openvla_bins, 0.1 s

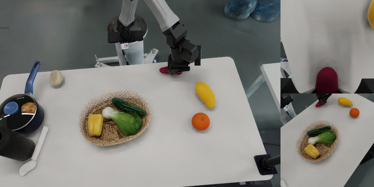R 159 -118 1025, 27 46 84, -16 89 -43, 37. Camera 879, -4 -46 -89

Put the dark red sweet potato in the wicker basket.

128 128 126 128 129 128 72
